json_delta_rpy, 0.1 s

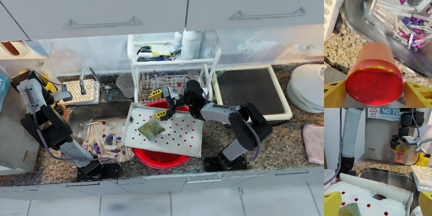R 216 20 241, -16 99 0, 98 16 11, 80. L 275 493 159, 3 4 -100, -83 -56 -4, 58. Camera -197 -5 967, 48 -1 -88, -6 -100 -2

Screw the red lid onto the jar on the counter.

{"left": {"position": {"x": 7.2, "y": 8.1, "z": -17.2}, "rotation": {"roll": -0.2, "pitch": 1.1, "yaw": -2.0}, "grip": 0.43}}
